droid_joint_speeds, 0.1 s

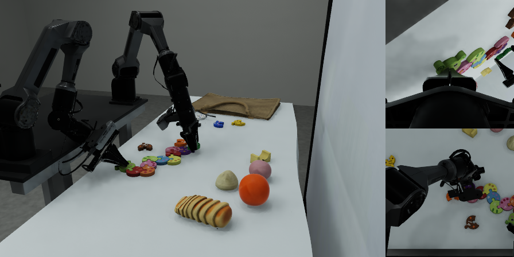R joints 77 134 -14 54 -66 69, 185 -120 23, 76 22 -61, 21 80 56, 0. L joints -40 129 -75 23 33 111, 352 66 32, 25 6 -97, 19 -98 -1, 59. Camera 627 -930 459, -25 91 -34, 96 27 0

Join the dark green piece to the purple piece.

[0.00, 0.00, 0.00, 0.00, 0.00, 0.00, 1.00, 0.00, 0.00, 0.00, 0.00, 0.00, 0.00, 0.81]
